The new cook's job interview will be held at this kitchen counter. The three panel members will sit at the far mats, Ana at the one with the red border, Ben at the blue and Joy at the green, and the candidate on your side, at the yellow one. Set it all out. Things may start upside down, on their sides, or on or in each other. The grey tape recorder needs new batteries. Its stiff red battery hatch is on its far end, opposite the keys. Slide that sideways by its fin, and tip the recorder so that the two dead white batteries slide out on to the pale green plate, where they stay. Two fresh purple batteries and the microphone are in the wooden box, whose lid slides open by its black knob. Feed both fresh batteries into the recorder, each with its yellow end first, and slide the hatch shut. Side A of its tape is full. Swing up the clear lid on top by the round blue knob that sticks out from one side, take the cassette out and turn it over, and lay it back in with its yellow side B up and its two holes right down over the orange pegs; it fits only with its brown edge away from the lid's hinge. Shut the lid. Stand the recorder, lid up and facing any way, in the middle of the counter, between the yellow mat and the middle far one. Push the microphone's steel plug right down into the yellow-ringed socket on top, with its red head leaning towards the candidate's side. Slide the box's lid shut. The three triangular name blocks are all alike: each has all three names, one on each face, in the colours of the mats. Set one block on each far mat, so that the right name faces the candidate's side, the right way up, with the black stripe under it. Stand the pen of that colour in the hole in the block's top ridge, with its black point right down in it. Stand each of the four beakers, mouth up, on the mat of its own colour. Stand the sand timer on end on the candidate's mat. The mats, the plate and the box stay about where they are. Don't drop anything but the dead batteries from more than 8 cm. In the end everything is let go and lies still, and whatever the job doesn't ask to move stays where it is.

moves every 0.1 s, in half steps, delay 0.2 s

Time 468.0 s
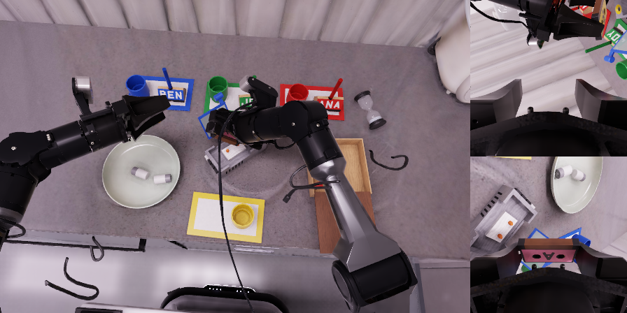C570 R494653322439576523424436508072 L470621320584521550468593514061

R476474491460522538490 L501496498
R477474492459522540490
R477472492459522540490
R477470492459520540490
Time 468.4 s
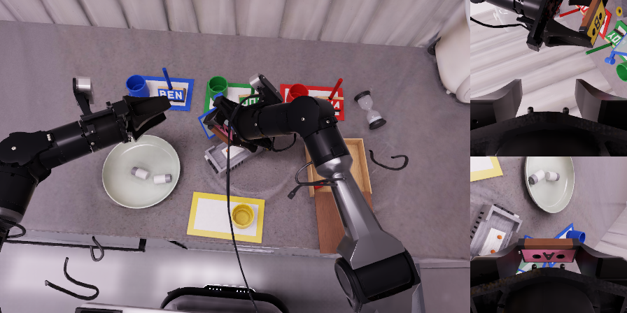C570 R492649322430568521438428531072 L470621319584521550468594514061

R477470492459520540490
R477468492458522542490
R478466494458522542490
R480460495458522542490
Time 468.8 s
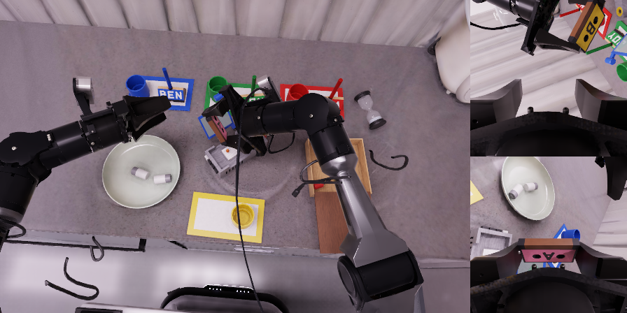C570 R490645321422560519456427552072 L470621319584521550468594514061

R480454495460522543490
R480452495460522543490
R479452497458522542490
R479454497458522542490
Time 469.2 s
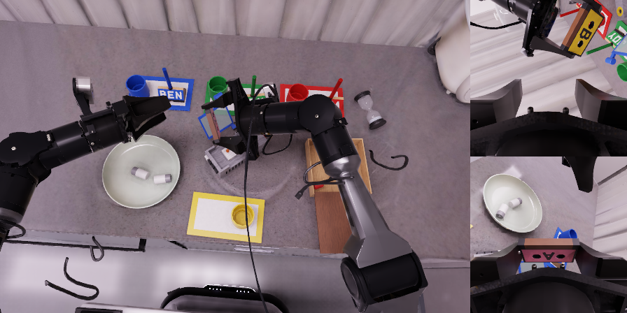C570 R488641321416551520477433571072 L470620319584521550468594514061

R481454498457522544490
R482454496457520544490
R481454498459520545490
R479452497459520545490
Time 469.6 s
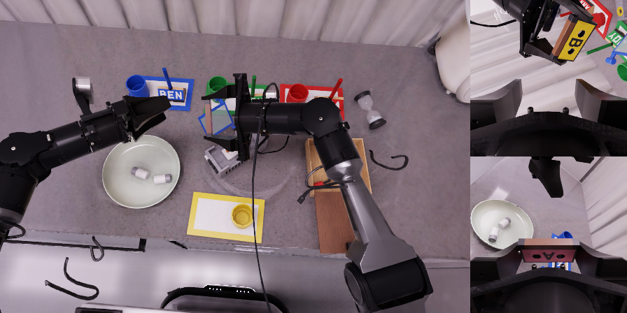C570 R486636322412541524499446584072 L470620319584521550468594514061

R477454498459520545490
R475454497457518544490
R472456493460516543490
R471460491463512540490
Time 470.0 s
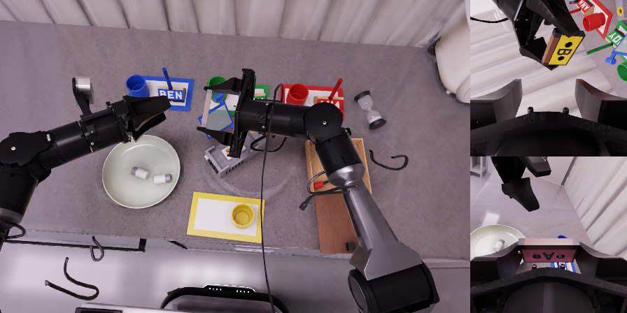C570 R485630324410530532520464591072 L470620319584521550468594514061

R474466490470508535490
R474472490476504528490
R475476488479502525490
R475478488480500524490
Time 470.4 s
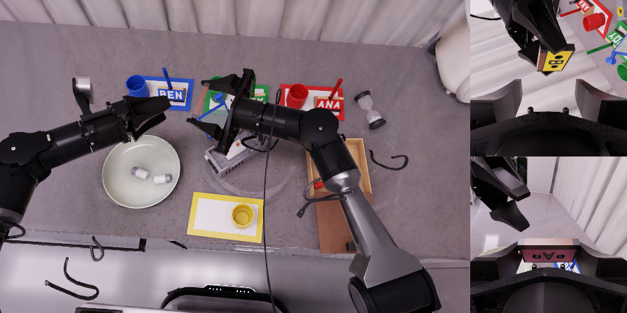C570 R482626324410522537534482592072 L470620319584521550468594514061

R474480485483498523490
R475482484484496519490
R479486483488494516490
R484488483491494514490
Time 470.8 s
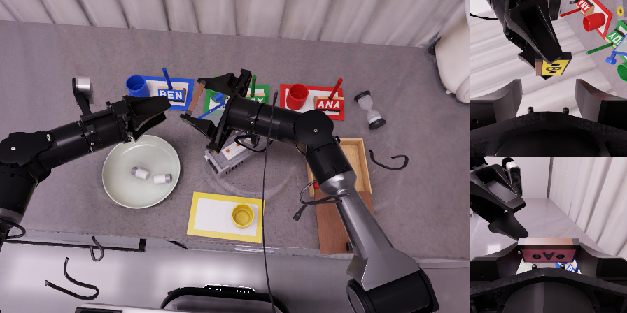C570 R480624324410519540538490592072 L470620319584521550468594514061

R487488485492494512490
R487490485492494512490
R487490485492494512490
R489490486494494513490
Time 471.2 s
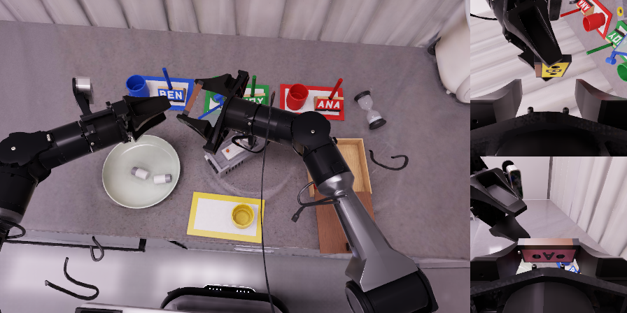C570 R479624324410519539539492592072 L470620319584521550468594514061

R490490489495494511490
R492492489497494507490
R494496493
R496500494
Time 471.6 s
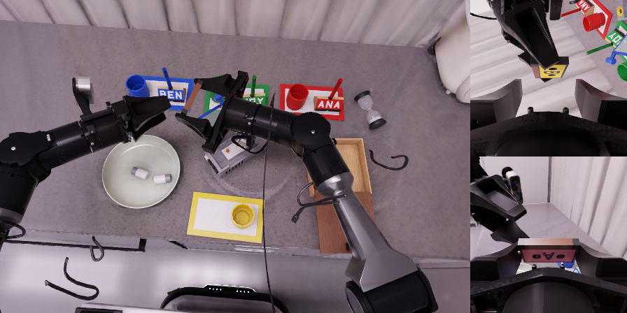C570 R479623324409516539539497592072 L470620319584521550468594514061

R497500496
hold
hold
hold
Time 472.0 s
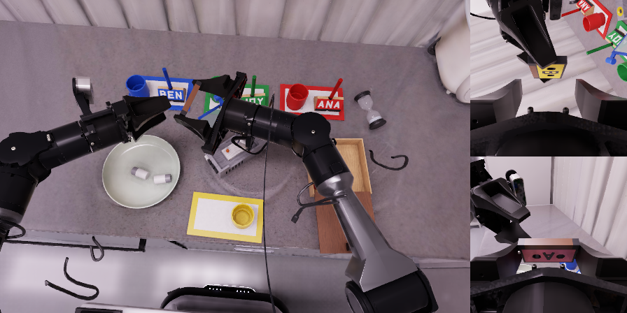C570 R478622323409515537537497593072 L470620319584521550468594514061

hold
hold
hold
hold
hold
